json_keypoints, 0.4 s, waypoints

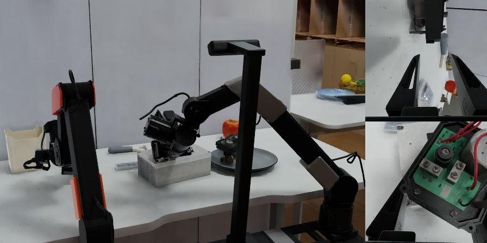R 268 77 89, 85 -1 -53, -2 -100 0, 58. L 443 295 49, 85 -37 -38, 33 -18 93, 36. Camera -902 494 528, 89 -36 -26, -38 -93 0
{"right": {"points": [166.9, 78.2, 152.8, 269.2, 115.9, 89.1, 267.8, 37.4, 88.8]}, "left": {"points": [341.3, 339.8, 94.1, 452.5, 289.9, 75.2, 433.7, 299.8, 22.9]}}

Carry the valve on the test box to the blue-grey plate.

{"right": {"points": [166.7, 77.1, 152.5, 268.9, 110.8, 88.7, 267.7, 40.5, 88.4]}, "left": {"points": [341.4, 339.9, 94.3, 452.6, 289.9, 75.7, 433.6, 299.9, 22.8]}}
